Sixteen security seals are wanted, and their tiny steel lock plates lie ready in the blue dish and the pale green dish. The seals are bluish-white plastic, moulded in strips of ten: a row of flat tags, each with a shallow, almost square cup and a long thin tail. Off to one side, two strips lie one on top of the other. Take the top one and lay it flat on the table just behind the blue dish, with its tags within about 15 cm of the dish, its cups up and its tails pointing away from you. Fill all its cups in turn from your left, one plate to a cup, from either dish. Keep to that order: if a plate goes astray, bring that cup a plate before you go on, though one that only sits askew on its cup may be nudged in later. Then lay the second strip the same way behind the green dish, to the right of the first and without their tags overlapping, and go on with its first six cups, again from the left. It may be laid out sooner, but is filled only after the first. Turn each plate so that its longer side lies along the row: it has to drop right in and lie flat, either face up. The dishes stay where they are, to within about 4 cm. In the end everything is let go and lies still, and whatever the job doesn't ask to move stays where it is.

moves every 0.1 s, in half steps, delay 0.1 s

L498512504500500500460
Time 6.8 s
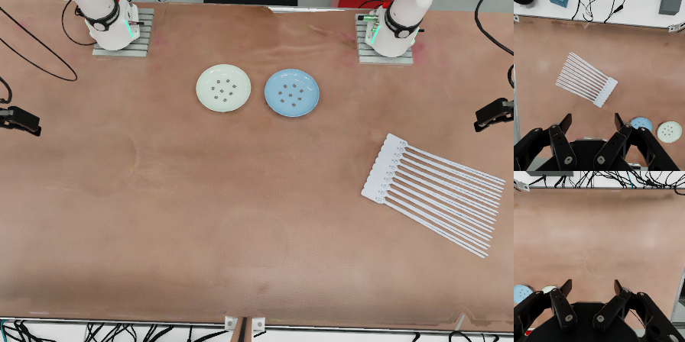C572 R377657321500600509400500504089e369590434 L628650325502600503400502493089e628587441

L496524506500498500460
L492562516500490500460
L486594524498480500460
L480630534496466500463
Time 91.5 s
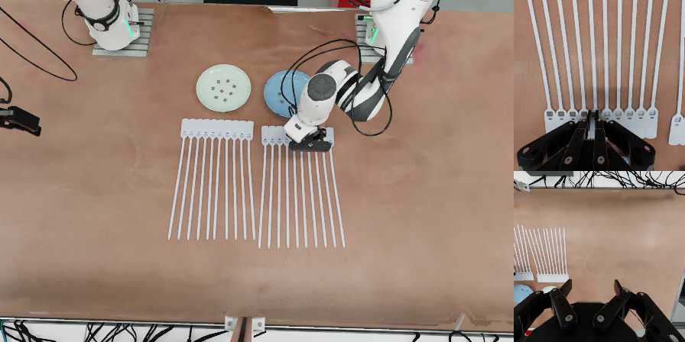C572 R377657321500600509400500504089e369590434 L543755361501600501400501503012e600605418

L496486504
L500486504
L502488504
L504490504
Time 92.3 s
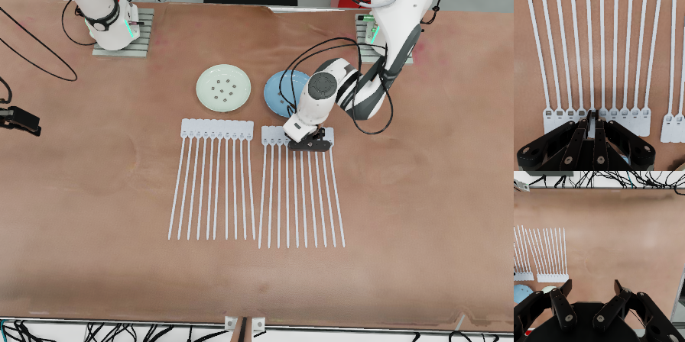C572 R377657321500600509400500504089e369590434 L542753360499600500400499502012e600604419

L506500506
hold
hold
hold
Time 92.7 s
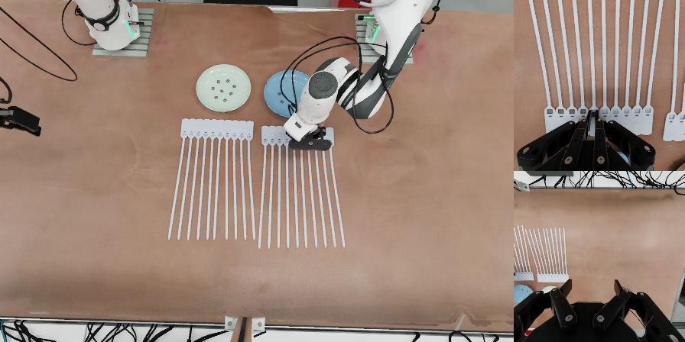C572 R377657321500600509400500504089e369590434 L543753361500600501400500502012e600604419

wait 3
L500504498e498504496
L500510498e496506494
L500514496e496508492
L500514496e496508492
L500512496
L498512494
L498512494
L498512494
L498510494
L496510494
L494506494
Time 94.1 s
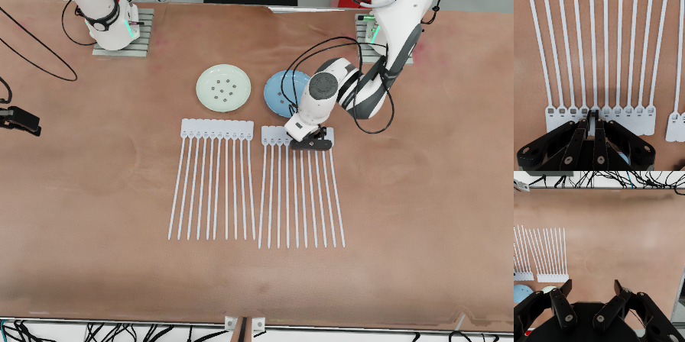C572 R377657321500600509400500504089e369590434 L544754362501600502400501502012e600604419

L492504492
L492500492
L494500494
L496498496
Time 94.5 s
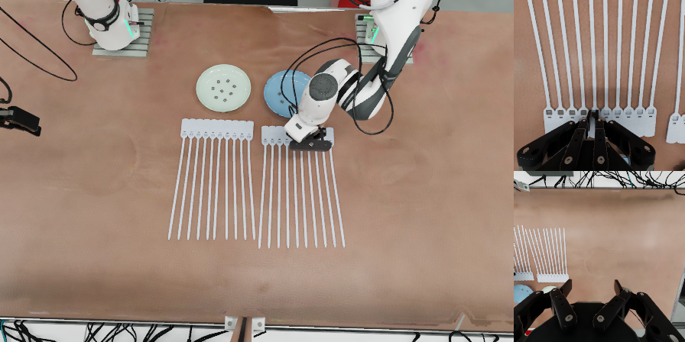C572 R377657321500600509400500504089e369590434 L543755361500600501400500502012e600604418

hold
hold
hold
hold
L500500502500500500516
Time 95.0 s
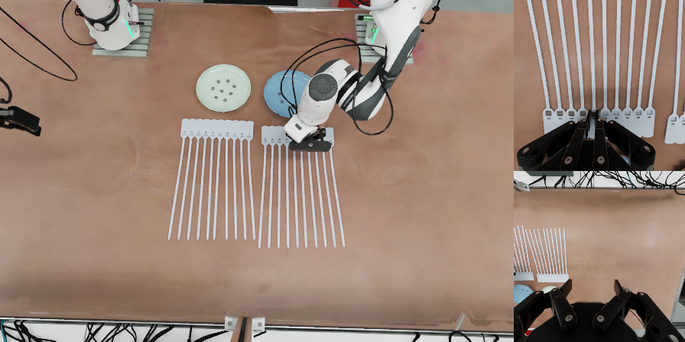C572 R377657321500600509400500504089e369590434 L543754361500600501400500502012e600605418

L500500502500500500516
L500500502500500500515
hold
L500488504
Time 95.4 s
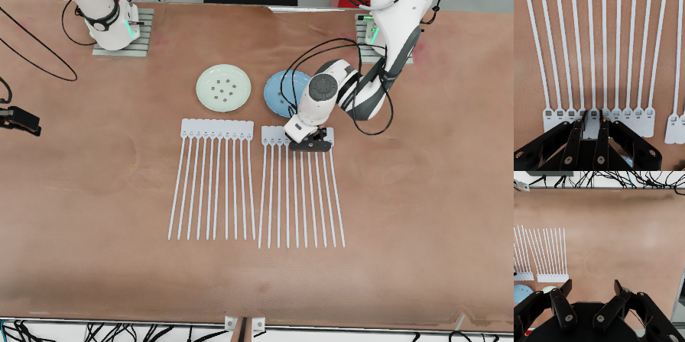C572 R377657321500600509400500504089e369590434 L543754361500600501400500502028e600604418

L500476506500502500500
L494452534500522498500
L491430564498542498500
L491434602496564496500
L499446630496580494500
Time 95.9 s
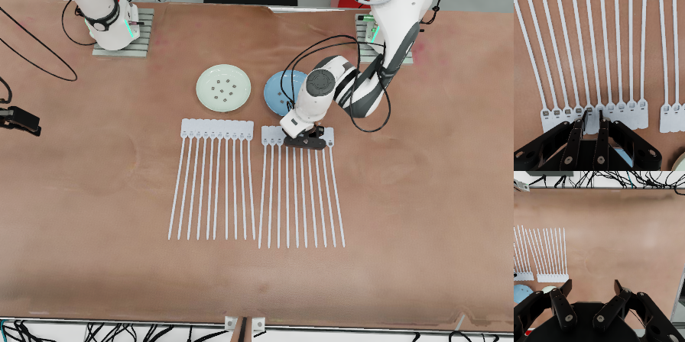C572 R377657321500600509400500504089e369590434 L539751364498600501401498515028e600603420

L509462646494588494500
L513474646494590494500
L513494628492578496500
L515508610492568496500
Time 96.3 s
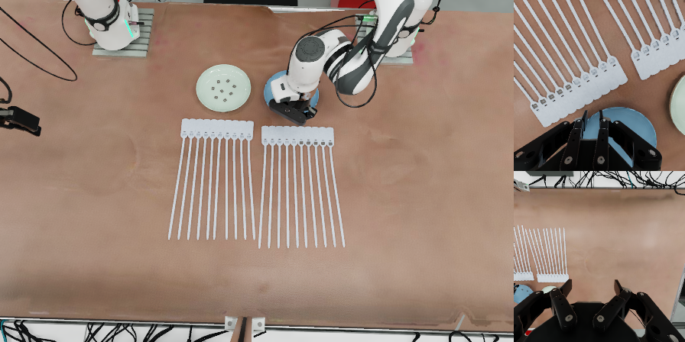C572 R377657321500600509400500504089e369590434 L536748384500600500417500556028e602597428

L517518578494548498500
L517522554494532498500
L516520528496518500500
L514518514496508500500
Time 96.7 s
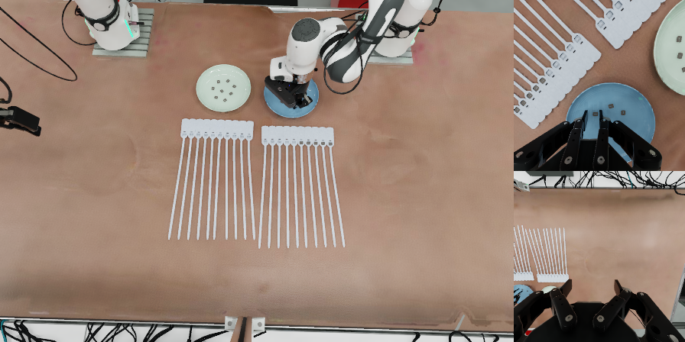C572 R377657321500600509400500504089e369590434 L535751396500600498433502574028e601596432

L512516506
L512516504
L510512504
L510510504
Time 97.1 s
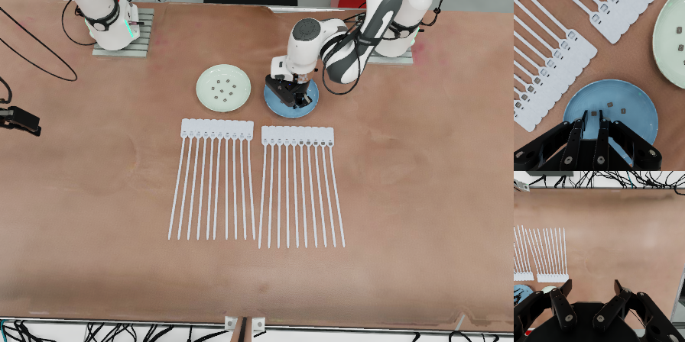C572 R377657321500600509400500504089e369590434 L536753397500600498436502577028e600597431

L508506504
L508506504
L508506504
L508506504
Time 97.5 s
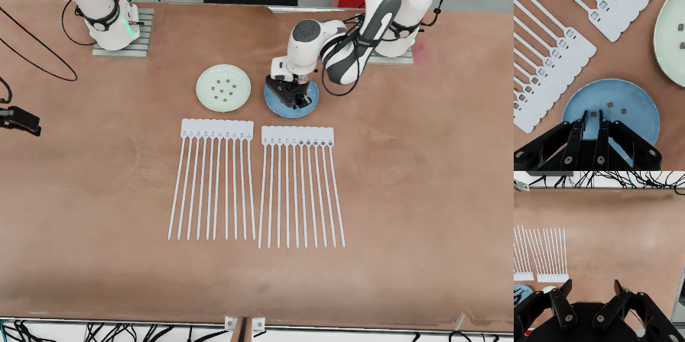C572 R377657321500600509400500504089e369590434 L536754397500600498436502577028e599597431

L508506504
L508506502
L508506502
L508506502
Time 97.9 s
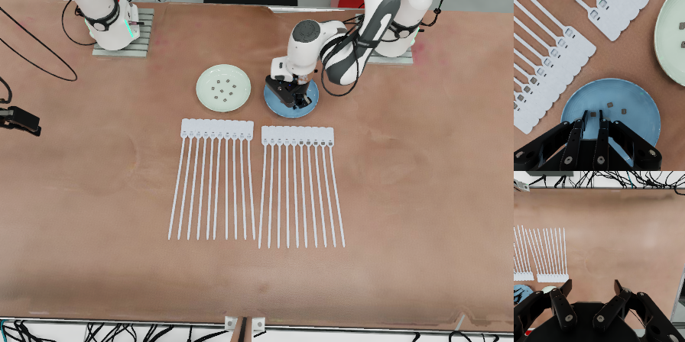C572 R377657321500600509400500504089e369590434 L536754398500600498436502577028e599597430

L506504502
L506504502
L506502502
L506502502
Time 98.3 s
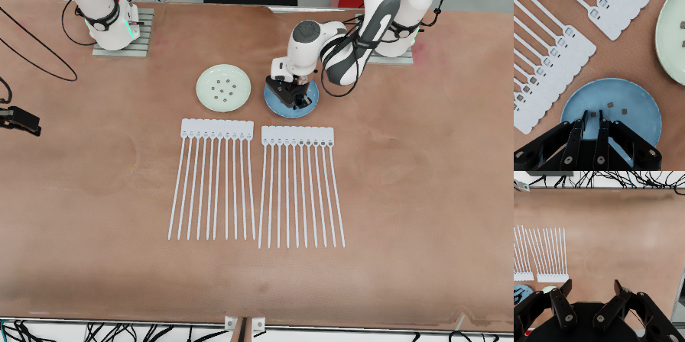C572 R377657321500600509400500504089e369590434 L536755398500600497436502577028e599598430

L506502502
L506502504
L506502504
L506502504
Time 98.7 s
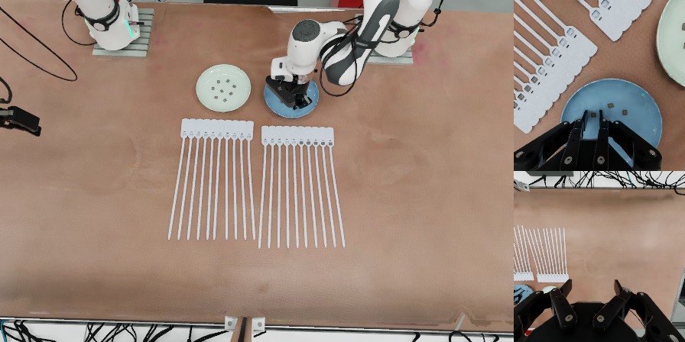C572 R377657321500600509400500504089e369590434 L536755397500600496435503576028e599598430

L506502504
L506502504500500498484
L508502504500500498484
L508502504502500500485
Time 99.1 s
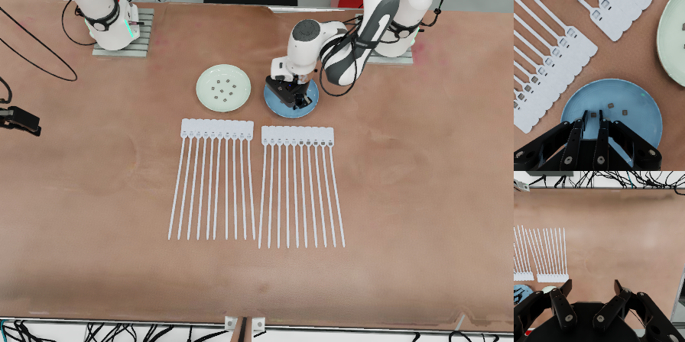C572 R377657321500600509400500504089e369590434 L536755397500600496435503576021e599598430

L506504510
L506502512
L508502512
L508488512
L508476512
L506452484502488500500
L506428454504472500500
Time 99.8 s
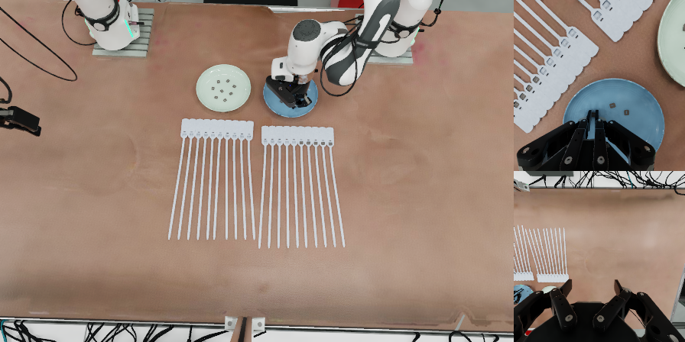C572 R377657321500600509400500504089e369590434 L536755397500600496434503575012e599597431

L509430412504448498500
L507440380504428498500
L501458368506412500500
L497476370508406500500
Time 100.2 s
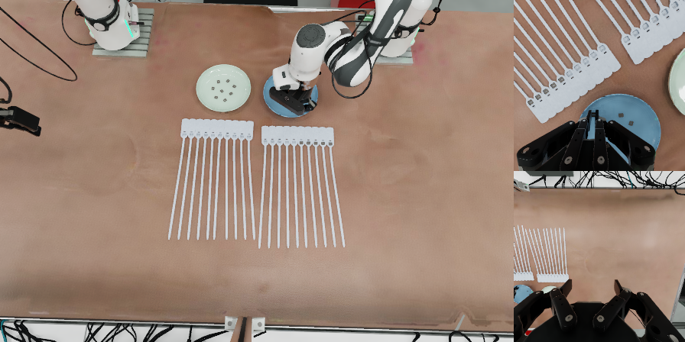C572 R377657321500600509400500504089e369590434 L538748386500600497416502555012e602596431

L491498382510414502500
L485516390510424502500
L481530416510446502500
L481538436510462500500
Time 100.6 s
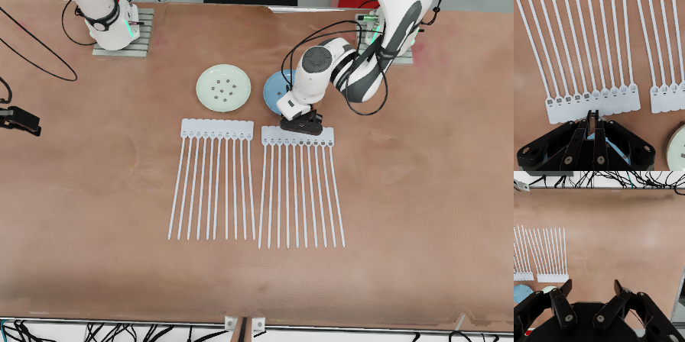C572 R377657321500600509400500504089e369590434 L539746368500600497401501515012e602599426

L482534460510478500500
L482526476508488500500
L484514486508494500500
L486506490506496502500
